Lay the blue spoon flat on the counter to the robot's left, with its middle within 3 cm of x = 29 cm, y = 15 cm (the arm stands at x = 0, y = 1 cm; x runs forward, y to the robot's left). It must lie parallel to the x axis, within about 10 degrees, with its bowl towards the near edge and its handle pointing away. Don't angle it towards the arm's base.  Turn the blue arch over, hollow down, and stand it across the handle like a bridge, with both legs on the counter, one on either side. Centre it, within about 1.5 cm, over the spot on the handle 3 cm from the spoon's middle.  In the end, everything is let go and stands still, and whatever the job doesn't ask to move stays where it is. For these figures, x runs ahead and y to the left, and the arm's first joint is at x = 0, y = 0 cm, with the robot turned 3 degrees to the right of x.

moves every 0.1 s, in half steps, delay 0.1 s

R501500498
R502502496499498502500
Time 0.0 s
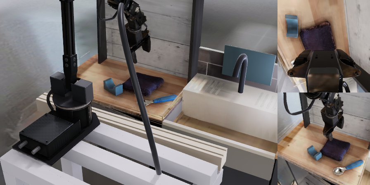C532 R500651541512597522435524428051

R503508493496492500500
R508512490493486501500
R512514486490482502500
R514518482487480501500
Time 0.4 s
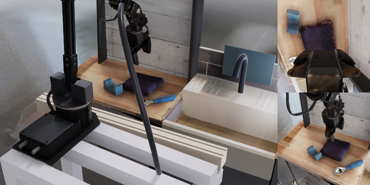C532 R502653541511597519443522421051

R516520478486476503500
R516520476487472505500
R520522474487472505500
R520524474486470507500
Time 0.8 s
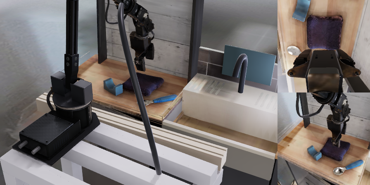C532 R505657537508599511461514409051

R519526471485468509500
R517526470487468510500
R515526469488468512500
R515524469490468513500
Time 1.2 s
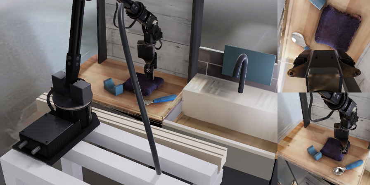C532 R509662531502600502488502401051

R512524470492468514500
R512524470493470517500
R509522473495472517500
R508520475498474516500
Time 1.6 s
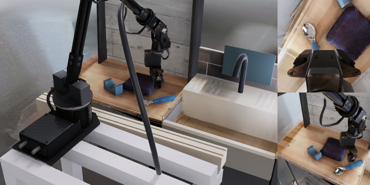C532 R512667526494600494515495401051

R506516476498476514500
R505514478499480513500
R501512483501484513500
R500510485502488512500
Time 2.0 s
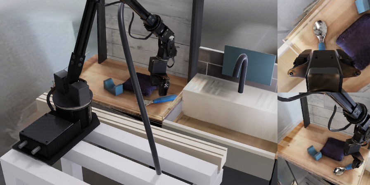C532 R514670521487599490535495406051

R500506489501494509500
R498504495501498507500
hold
hold
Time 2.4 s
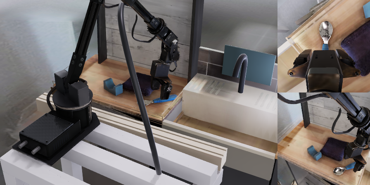C532 R515672519484598488541496409051

R496498500
R496498500
hold
hold
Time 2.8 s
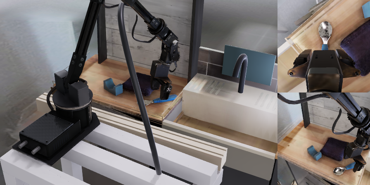C532 R514672519483598489540497408051

hold
R500510500500500500485
R501522503500502500485
R501530503500502500491
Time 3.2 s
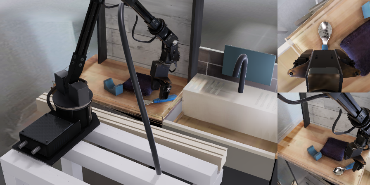C532 R514673519482598489540497408041

R501536503
R504528502
R504522502
R505510504501500498464
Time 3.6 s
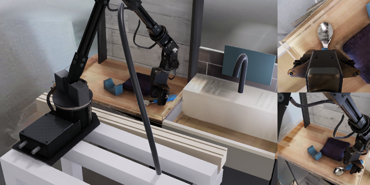C532 R513678519480597488539497408036

R505504504501500498464
R505502504502500496478
R504502502501500498482
R503502503501500498482
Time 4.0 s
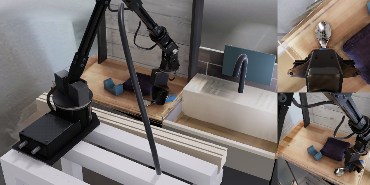C532 R514679519480597488539497408019

R504502502501500498482
R504482502
R503462499
R501456498
R502452501
R501472498
R503486499
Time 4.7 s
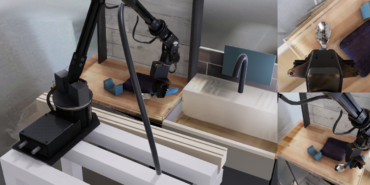C532 R514672520481598490540498408019

R501494498
R501496498
R499496497
R501494498
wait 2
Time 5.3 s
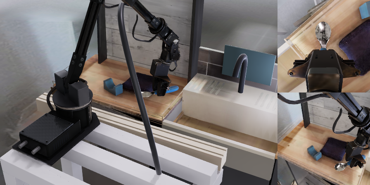C532 R514671520481598490539498408019

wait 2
R479490515501492498490
R455482529501484498490
R442480541501478498490
R431486547500472500490
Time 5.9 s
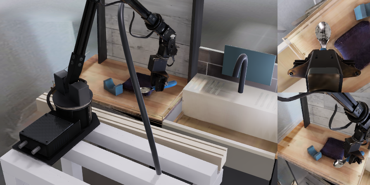C532 R511668523483598491543498410019

R431488545499472502490
R456494527499482502490
R456498527500482500490
R444502535498480499490
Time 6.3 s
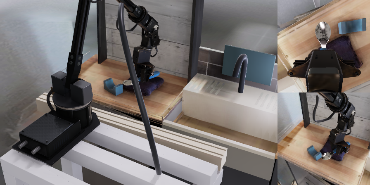C532 R501666531485598488556498417019

R434500544500476500490
R450500531500480500490
R451502529499480502490
R443504537499478502490
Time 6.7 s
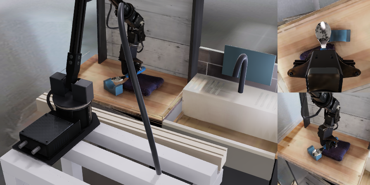C532 R491666537487598485566497425019

R434504544499476502490
R450506531499482502490
R449508529499482502490
R442512536499480502490
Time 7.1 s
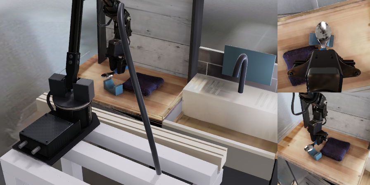C532 R482666543490598484575497434019

R432514543499476502490
R449512529497482501490
R454522526497484501490
R448532530499482502490
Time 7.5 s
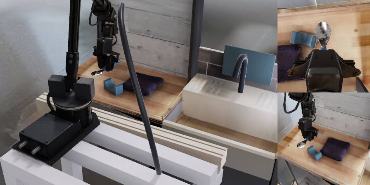C532 R473668550492598482583497444019

R448536532499482502490
R452542526499484502490
R466550520500488500490
R480544511
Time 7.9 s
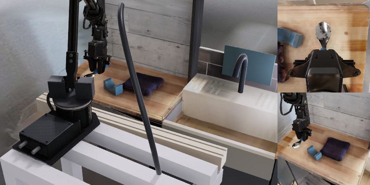C532 R465674555493598480588496453019

R488532504
R492516503502500501522
R494508504502500501522
R494504504502498501517
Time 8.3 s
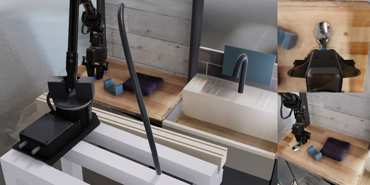C532 R464678556494598479589496454029

R495506502
R495506502
R495504502
R496504500
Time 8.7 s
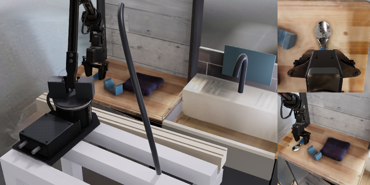C532 R464679556494598479589496454039

R501484498
R506466492
R514446482500500500512
R523428477500500500512
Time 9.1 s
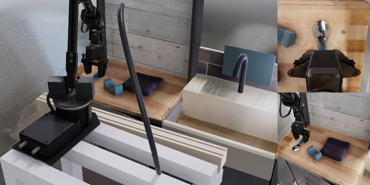C532 R463674556493598482589498454043

R522436472498500499507
R525446476
R516470483
R511488489
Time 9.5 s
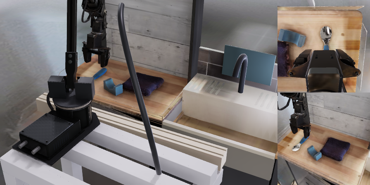C532 R466663553492598483588499452050

R508498490
R508500490
R508498492
R508498492
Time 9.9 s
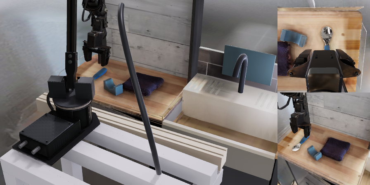C532 R466664553492598483588499453050

R505498493
R502500496
hold
hold
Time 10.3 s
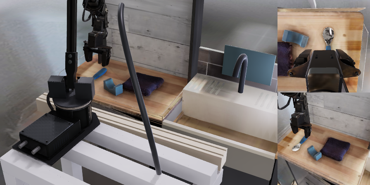C532 R466663552492598482588498453050

hold
R503500499504508500500
R503502497508516497500
R505502498512528492500
R504502500517534490500
R505502498518534488500
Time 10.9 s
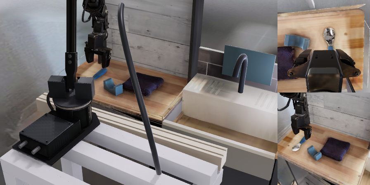C532 R467664551493599487582498442050

R508502497516534487500
R505502498514534486500
R505502498514534486500
R504502500514534486500
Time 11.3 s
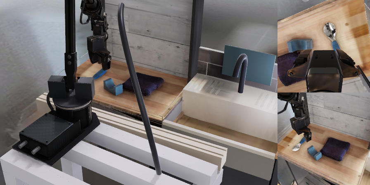C532 R470664549501600497563497423050

R503502499513534484500
R501504498511532483500
R498502499511530485500
R499504497509530484500
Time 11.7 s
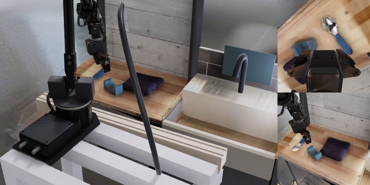C532 R472665548513599502541496409050

R498502499509532484500
R498504499507532483500
R498504499507530483500
R499504497505530483500
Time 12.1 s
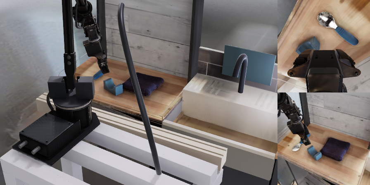C532 R473665547527596503513499401050

R498506495502532484500
R499508491498532484500
R500508494498532484500
R500508494496532483500
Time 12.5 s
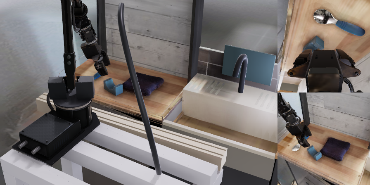C532 R474666544538592494488498401050

R501504498497532481500
R501506498496532483500
R499506497496532483500
R500506496494532484500
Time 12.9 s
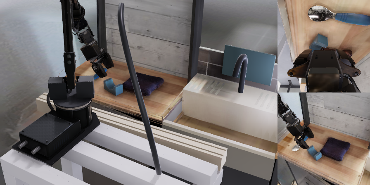C532 R475666543545587482467498406050

R502506496492532484500
R502508496492534484500
R500510496491534485500
R498508495490534487500
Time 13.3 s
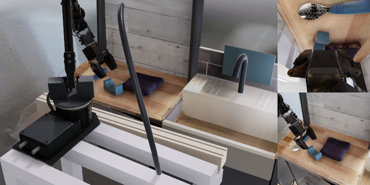C532 R477667542550578464444498417050

R500508494490534487500
R500508496491532490500
R497508497492528492500
R496506498496516498500
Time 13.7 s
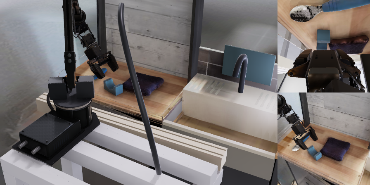C532 R477667541550571451431498427050

R497506501499506502500
R496506500
R496504500
R496504500
R496504500
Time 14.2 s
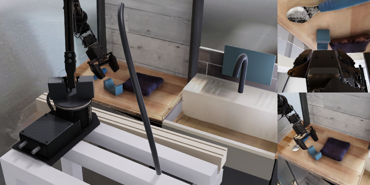C532 R477667541549570448428498430050

R497504501
hold
hold
hold
